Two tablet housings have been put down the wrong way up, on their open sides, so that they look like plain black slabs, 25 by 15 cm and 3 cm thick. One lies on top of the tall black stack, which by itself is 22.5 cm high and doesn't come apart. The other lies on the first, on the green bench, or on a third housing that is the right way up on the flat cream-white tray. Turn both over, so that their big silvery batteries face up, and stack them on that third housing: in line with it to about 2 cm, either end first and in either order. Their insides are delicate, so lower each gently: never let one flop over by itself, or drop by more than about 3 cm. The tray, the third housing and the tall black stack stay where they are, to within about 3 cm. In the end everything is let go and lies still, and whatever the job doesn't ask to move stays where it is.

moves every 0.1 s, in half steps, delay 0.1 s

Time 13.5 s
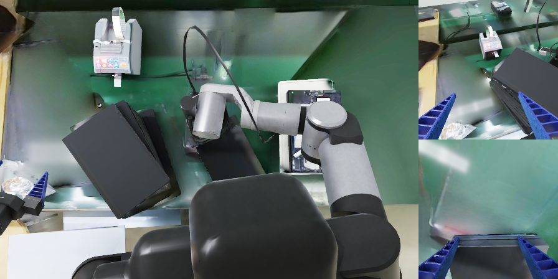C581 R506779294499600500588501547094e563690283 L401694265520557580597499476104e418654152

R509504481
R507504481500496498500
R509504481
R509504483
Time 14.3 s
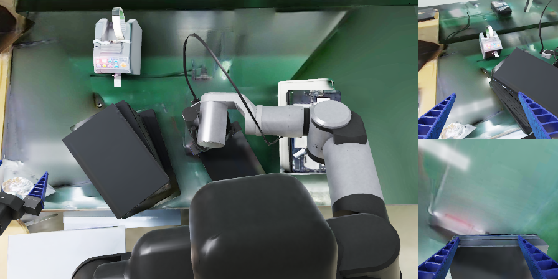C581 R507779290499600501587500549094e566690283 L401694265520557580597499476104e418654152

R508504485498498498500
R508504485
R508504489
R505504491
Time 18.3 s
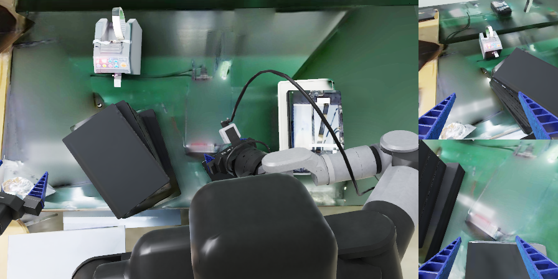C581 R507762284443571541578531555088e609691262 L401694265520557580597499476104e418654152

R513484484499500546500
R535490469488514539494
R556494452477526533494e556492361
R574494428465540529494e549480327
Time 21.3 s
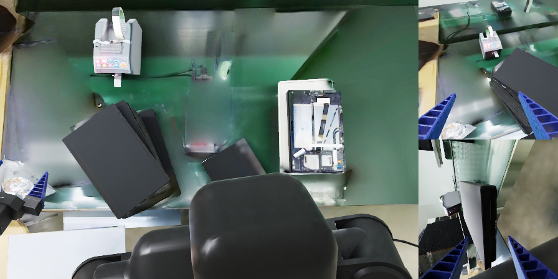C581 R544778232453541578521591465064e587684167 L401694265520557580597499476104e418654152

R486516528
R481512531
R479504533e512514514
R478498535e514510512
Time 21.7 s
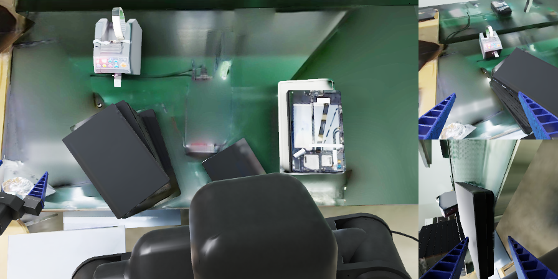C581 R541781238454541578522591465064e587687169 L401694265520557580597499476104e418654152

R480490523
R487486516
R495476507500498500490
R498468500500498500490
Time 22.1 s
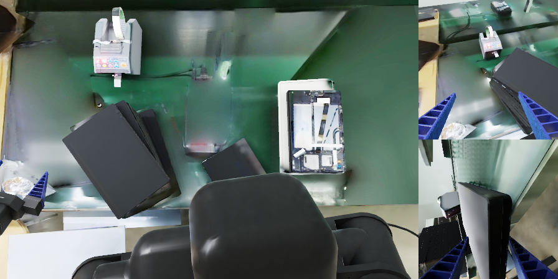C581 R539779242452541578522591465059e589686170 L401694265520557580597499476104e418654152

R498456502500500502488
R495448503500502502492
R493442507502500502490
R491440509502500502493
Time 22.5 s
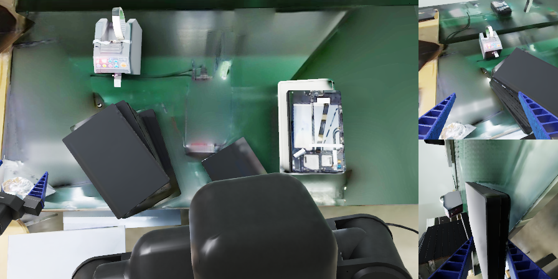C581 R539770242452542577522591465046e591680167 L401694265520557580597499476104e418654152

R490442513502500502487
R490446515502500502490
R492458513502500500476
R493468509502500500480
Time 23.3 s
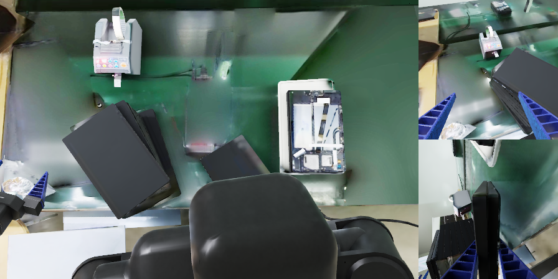C581 R537758245452541578522591466027e594670164 L401694265520557580597499476104e418654152

R502468502
R499460508
R499466508
R499474506
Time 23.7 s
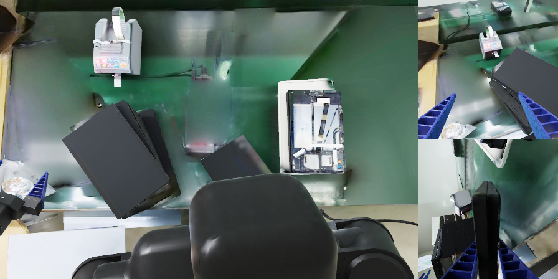C581 R537753245452541577523591465027e596667164 L401694265520557580597499476104e418654152

R499484506
R497490506
R497492504
R499492504
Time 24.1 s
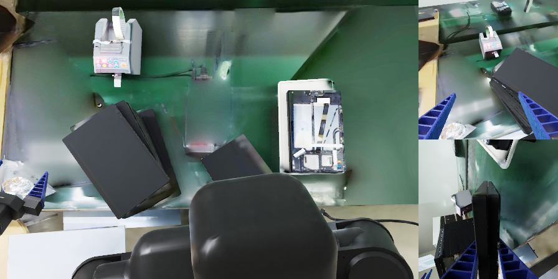C581 R538752245452542577523591465027e597665164 L401694265520557580597499476104e418654152

R499492506
R497492506
R497492504
R497492504
R497492506
R497492506
R497492504
R497492504
R497492506
R499484508496506512490
R501478508491510521490
R504464513484518540490
R505452517475524555490
R507442521472528564490
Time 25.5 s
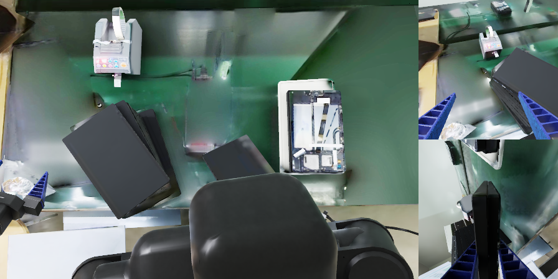C581 R540747247452541578493587450027e602663167 L401694265520557580597499476104e418654152

R508436526469530572490
R514438526468532574490e553488536
R518440527470534576490e549490538
R528448531471538581490
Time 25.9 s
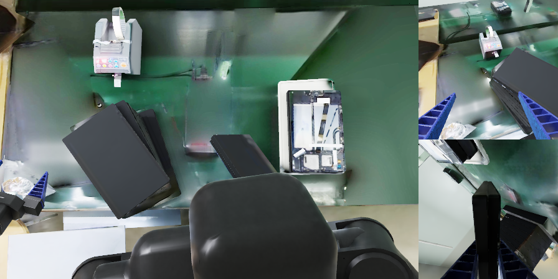C581 R544736251451534580439552441027e610661172 L401694265520557580597499476104e418654152

R539454534475544581490
R551462536479546582490
R555466537483546582490
R557472537485544583490
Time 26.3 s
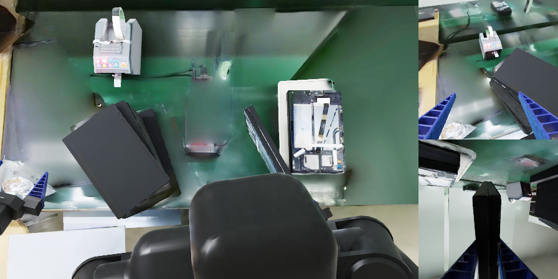C581 R554729259463523590407493464027e614663176 L401694265520557580597499476104e418654152

R555476535487542585490e509528518
R553486534487540585490e511528520
R549496534483536584490
R549506534483536582490
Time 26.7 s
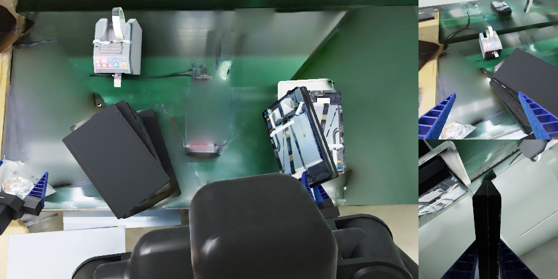C581 R567728265480518596425434497027e616668179 L401694265520557580597499476104e418654152

R547506536485536583490
R545506535488536581490
R544504533490534577490
R532500527495526560490
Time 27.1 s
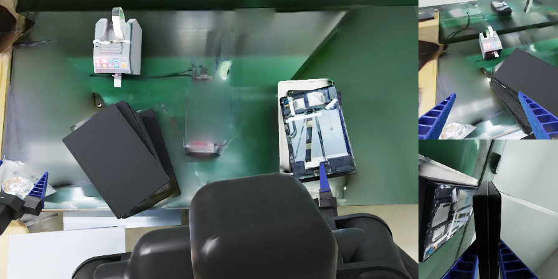C581 R577732271494523597479405521027e617670181 L401694265520557580597499476104e418654152

R525496522500520540490
R514494514501512522490
R505492509503504509490
R501490506
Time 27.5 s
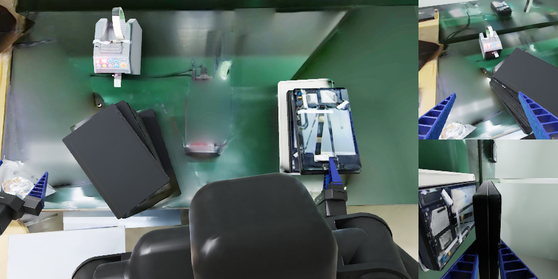C581 R580733273499524597499403524027e618671183 L401694265520557580597499476104e418654152

R501492506
R501492504
R501492504
R501492504
R499492504
R499492504
R499492504
R500494502
R500494502
R502494502
R502494502
R502494502
R500494502
R500494502
R502494502
R502494502
R501502506
R501510508
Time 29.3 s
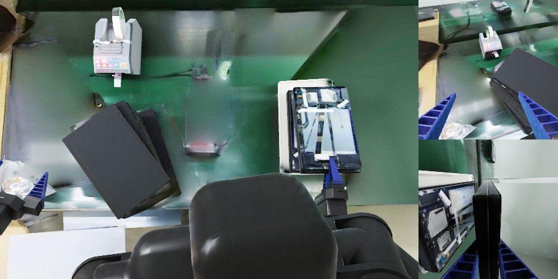C581 R580733274498523597499403523027e618672183 L401694265520557580597499476104e418654152

R500520510
R500526512
R500524510
R501518506
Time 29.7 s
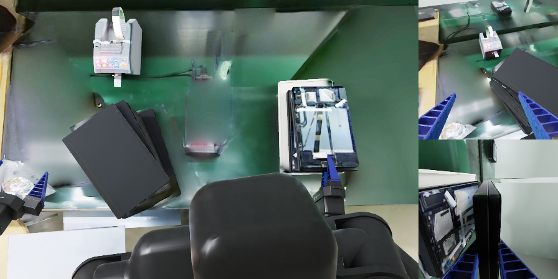C581 R580738276499523597499403523027e617675184 L401694265520557580597499476104e418654152

R499512504498500500514
R497510504494500499507
R500510502492500501511
R500510502490500500500
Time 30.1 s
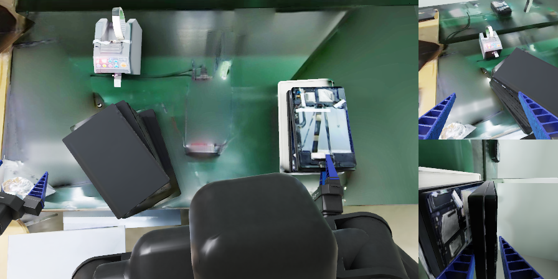C581 R580741276499527596499404527036e617676184 L401694265520557580597499476104e418654152

R500514500486500500509
R498514500484500502506
R500512502484500502509
R500512502484502500506
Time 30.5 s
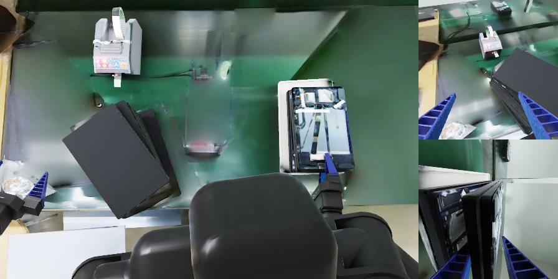C581 R580744276499538593499407538048e618674184 L401694265520557580597499476104e418654152

R498510500486502500508
R498508500488500502505
R497506491492500501505
R498504486496500501500
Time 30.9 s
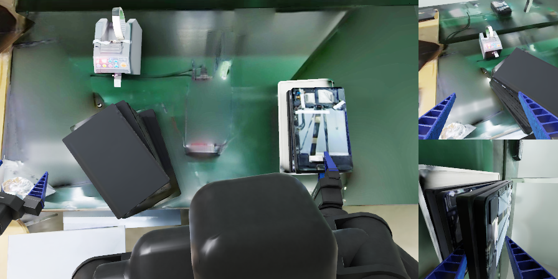C581 R580746276499546589498411546056e619673184 L401694265520557580597499476104e418654152

R500504476
R500502472
R501504466
R501502466
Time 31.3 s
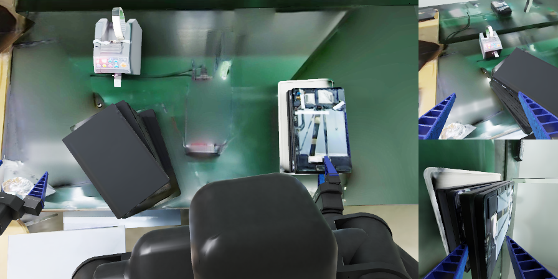C581 R580746271499546589499411546058e618670183 L401694265520557580597499476104e418654152

R501500468
R503496470e492480485
R502496476e492482485
R501500482
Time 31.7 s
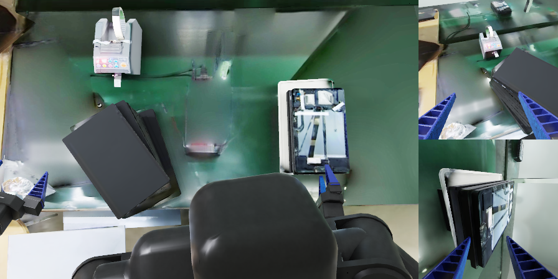C581 R580745266499546589499411546058e618667181 L401694265520557580597499476104e418654152

R500500490
R501502494
R501502496
hold
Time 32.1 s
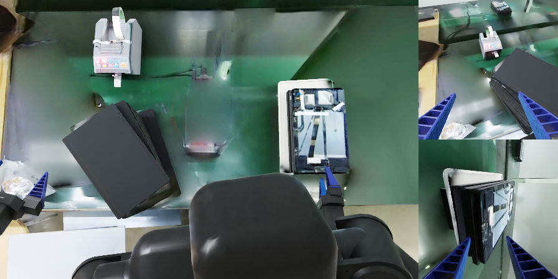C581 R580745265499546589499411546058e618666181 L401694265520557580597499476104e418654152

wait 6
R494496497502488490500 L502502500500500498500
R489492494503478480500 L504504499499500494500
R480486485508456463500 L507508497498498488500
R471480479514438450500 L509512495496496483500
R466480472523426441500 L511516496497496481495
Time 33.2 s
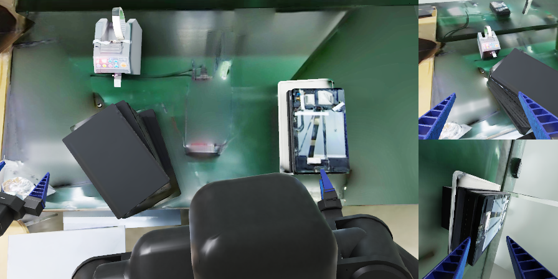C581 R576741263483543589464413534058e622662185 L402696264523556579597491478104e418655152

R462476472530420436500 L513516496495498479495e495520505
R464474472538420435505 L513516494495498479494e493518507
R463470476544420440505 L511516496495496479500
R463474476549422443500 L513518494493496479495
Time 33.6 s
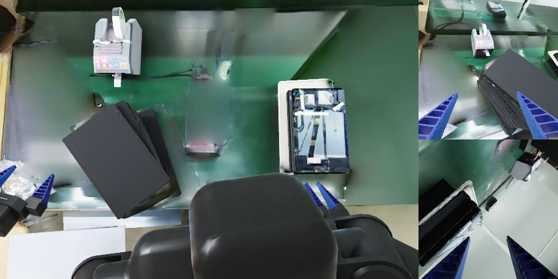C581 R567735256450535579423440478062e630655196 L405699263530555578595476481097e417657153

R463472478557424448500 L513518496493498479500
R465472476562426455500 L513516496493498479495
R465470478565428459500 L513516496493496479500
R465470478570430466505 L513518494491496478500
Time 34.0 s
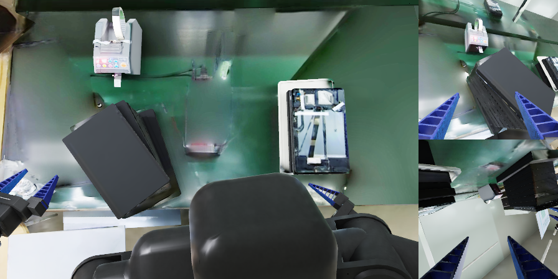C581 R558729250422527556440490421062e634652208 L408703262536554576591461485091e415657154

R463468478573430473505 L513518494491498478500
R460474486576434477505 L513516494491498480495
R455476493578438482500 L513516494491498480495
R445486518579446484500 L513518494491498478494
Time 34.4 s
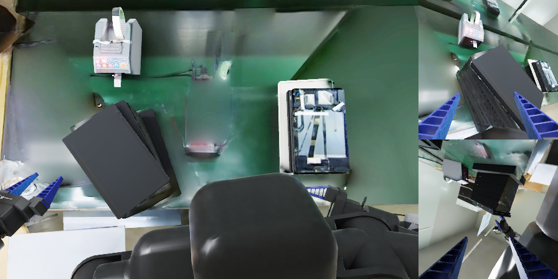C581 R550723246405520525487546412069e636652218 L411706261543553573584447489087e413657156

R433492538581452484500 L511518496489498478500
R422500561585458485505 L511518496489498480495
R416504574587462487505 L513516496489498482500
R413506582587462489505 L513516494489498480495
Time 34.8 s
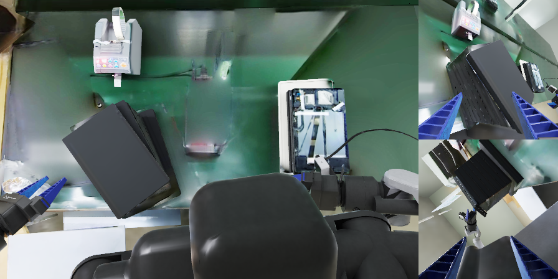C581 R535724256403524506519588455073e635660228 L413710259549552570575434495081e411657158

R413506580586460491500 L513516494489498480500
R411504577586458495500 L511518494487498480500
R413508580585458497500 L513518494487498482500
R413508578583456499505e444550613 L513518494487498482495
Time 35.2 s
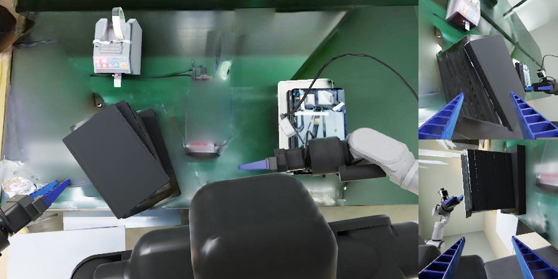C581 R517727271405530492527594523076e629674244 L416713258556550566565424503078e408657161

R414506576583454499505e433536617 L513516494487498482495
R412498561578448494506 L511516496487498482494
R408488549575444489500 L513516494485498481500
R404478534573436485505 L513518494485500481495
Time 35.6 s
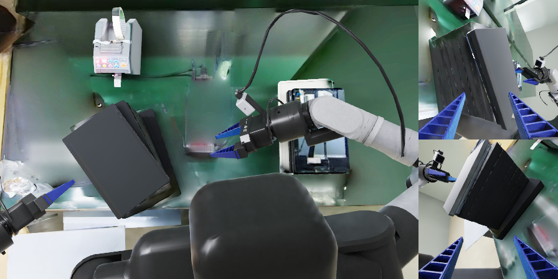C581 R499728283412543477510562577083e612679267 L419716257561549562554417512071e405657164

R404472522570432480500 L513518494484500483500
R402466519568428480505 L511518496484498483495
R402466519566424482500 L513516494484498483500
R412470519557432486505 L511514496486500486500
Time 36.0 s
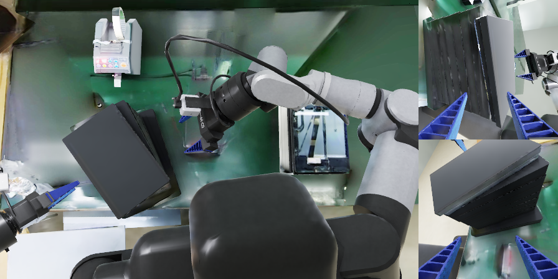C581 R479723286437569463468520593089e585671288 L422720255567548557543413522065e402657167

R425474517548440491500 L509512495488500488500
R451484515531460493500 L507508497491500493500
R470488510517478496500e443458505 L504506499495500495500
R489496508508490499500e477472503
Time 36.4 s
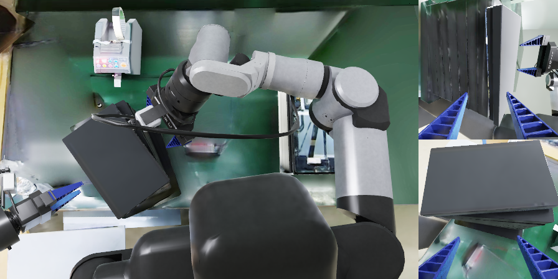C581 R468720288453580464440501580092e563662294 L423722255570547554538412528065e401657170

R495498505
hold
R498498502
R498498502
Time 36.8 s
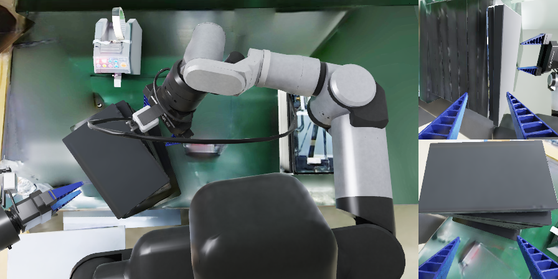C581 R468719289453581464439500579092e561660294 L423722255570547554537412528065e400657170

R498498502
R498498502
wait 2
R492500497 L504500503
R489504492 L509502507
R480510485 L518504515
R474516482 L526506518
R471514477 L530508519
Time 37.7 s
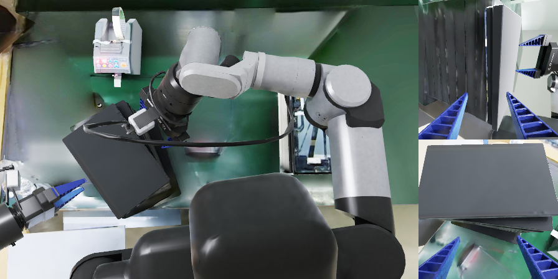C581 R464721286453581464439499579092e558660294 L426723258570547554537412529065e400658171

R469512477e470492497 L531510521
R469506477e470488495 L524506516
R475504480 L517504511
R475500480 L507504505
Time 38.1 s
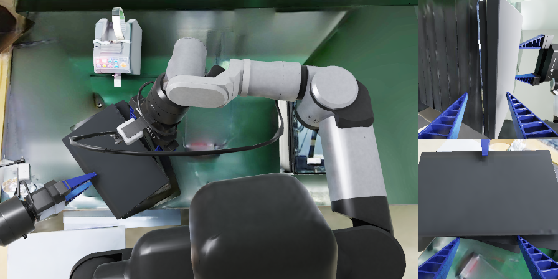C581 R458723282453581465439500579092e553660293 L430724261570547554537412529065e399658172

R473500478 L504502501
R478498484 L502498500
R484498487 L500496500
R496490497 L498490500500500500492
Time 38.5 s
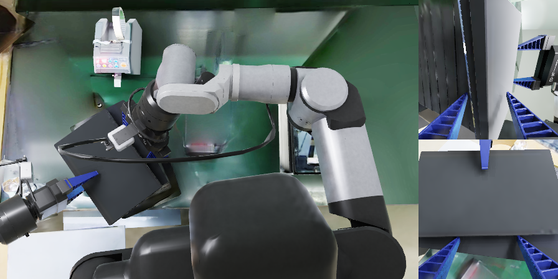C581 R454723279453581465439500579092e551659292 L431724261570547554537412528065e399658172

R506484503 L498484498500500500492
R530466519498506502500 L500476498500500500489
R550454532496512501500 L502470498500500500493
R574444548493524505500 L504464501500500500489
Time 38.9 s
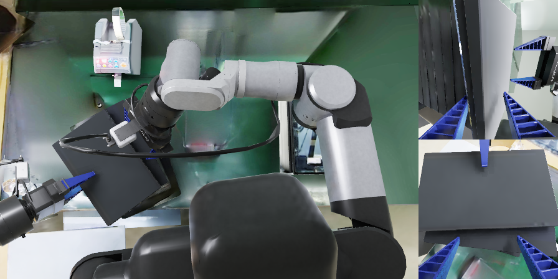C581 R459717283451580466443500582092e559657293 L430720261570547554537412529052e400656171

R591440552491532509500 L506462503500500500492
R604438560490538513500 L508460503502502500489
R606438559490540513500 L509462505502502500492
R608440561492542513500e638468460 L511468506500500500479
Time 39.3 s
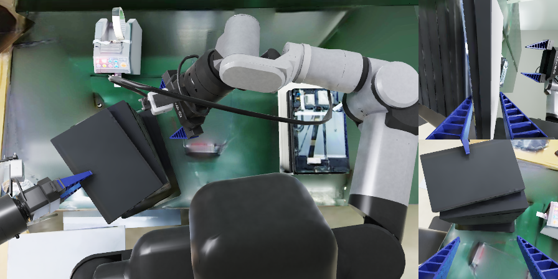C581 R480704296437574476468503595092e584652291 L431712262570547554537412529040e400653170

R608438563494542513500e630464447 L509474505500500500483
R612452562494538511500 L508482503502500500476
R614464562496536512500 L504490501502500500479
R618480565499532508500 L502492500500500500473
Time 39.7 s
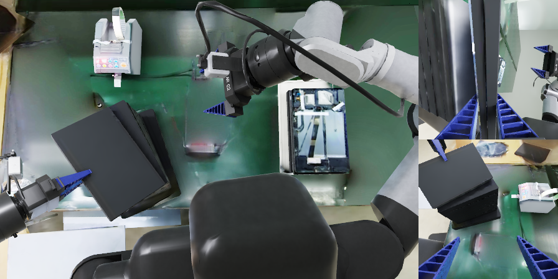C581 R503693310425566493496505600092e608646280 L433708263570547554537412529028e401651169

R620490563501530506500 L500490500500500500474
R622498565503530505500 L500478500500500500474
R623502567503528505500 L502468500
R623500567503528505500 L502466500
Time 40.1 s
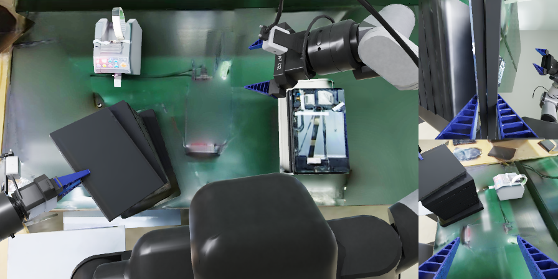C581 R528691323423563510515503599092e622643266 L433705263570547554537412529027e401650169

R625500570501530504500 L502470500
R625500568504530503500 L502480500
R627502568504530503500 L502490500
R623502565504530503500 L502494500
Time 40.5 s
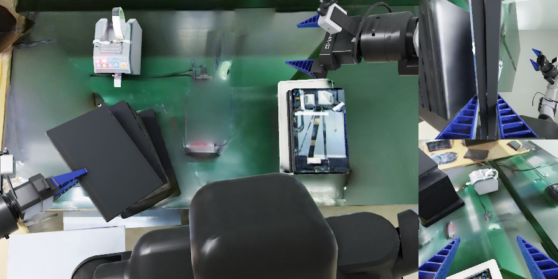C581 R553690337425560528535501594092e627640257 L433701263570547554537412529027e402649168

R620502565504528503500 L502494500
R593500551504522503500 L502496500
R571502537502516502500 L502496500
R540502518500508500500 L502496500
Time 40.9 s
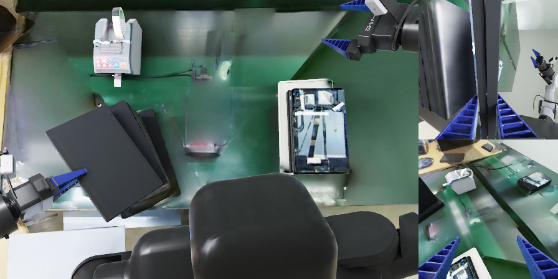C581 R573690348429557541550499587092e628639255 L433701263570547554537412529027e402649168

R517502507 L502496500
L502496500
L502496500
hold
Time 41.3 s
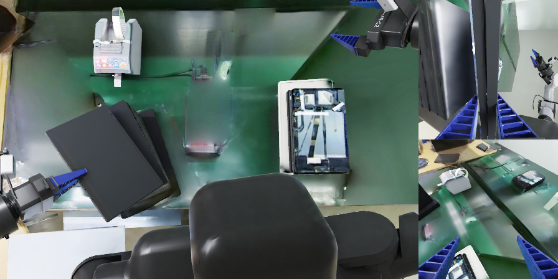C581 R576690349430558542551500586092e628639255 L433701263570547554537412529027e402649168

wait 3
L518498501501504496490
L536498502503508490490
L574496505503516480490
L602496510502522472490
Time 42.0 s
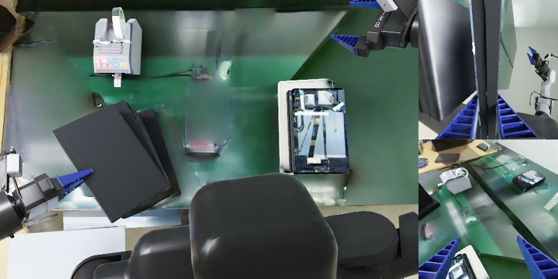C581 R575690349430558542551500586092e628639255 L440700263576540551531409526027e400651172

L626494509503530466490
L636494509500532464490
L641494507494534463490
L639494507489534464490e480588604
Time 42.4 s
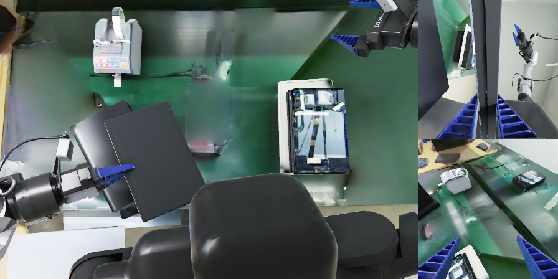C581 R575690349430558542551500586092e628639255 L468699266593518533511403522027e393659187

L621496517470532473490e492592608
L605494526454530481490
L581498537440524497490
L569500541424520509490
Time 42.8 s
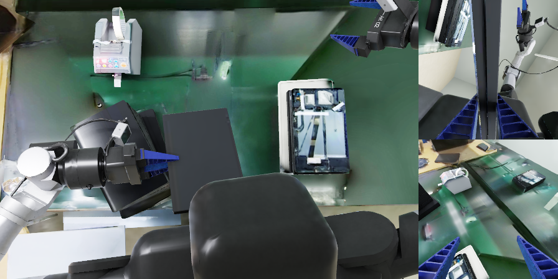C581 R575690349430558542551500586092e628639255 L490698270599510509504415553027e392671211

L559500548420514520490
L560502546419512526490
L557502547422508531490
L555502549424504533490
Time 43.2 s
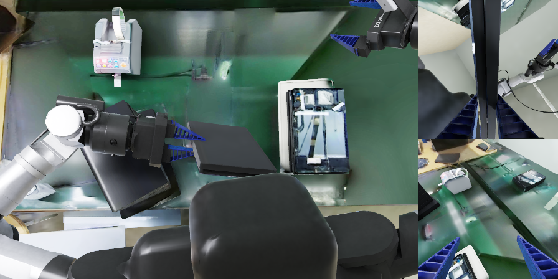C581 R575690349430558542551500586092e628639255 L502698279596526489520466592027e398669236

L555500551427500537490
L555502551429498542490
L557504549435490543490e577468593
L559506548439486543490e581470579
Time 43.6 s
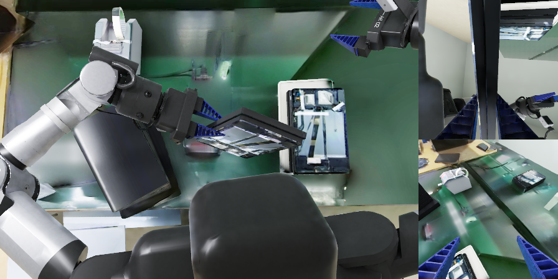C581 R575690349430558542551500586092e628639255 L514699289586542472518526595027e411663257

L569514539442476536490
L578524532449464531490
L586538517450456523490
L596542509453452515490
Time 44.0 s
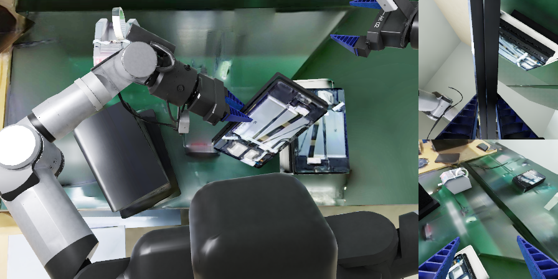C581 R575690349430558542551500586092e628639255 L531703296583548474486564575027e424660268

L599546501452450511490
L597544501452450511490
L597544501452452509490
L597544503453452505490
